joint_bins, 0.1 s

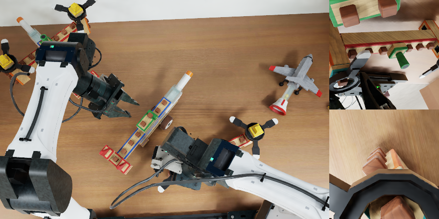R joints 54 78 54 -52 -4 -18, 149 -18 132, 7 25 -97, 96 -28 0, 55. L joints -7 102 96 -90 40 -44, 294 107 239, -17 -63 -76, 68 -63 37, 28. Camera 30 27 893, 36 -1 -93, -5 -100 -1

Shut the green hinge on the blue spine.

128 127 127 131 128 129 38 128 128 128 128 128 128 79
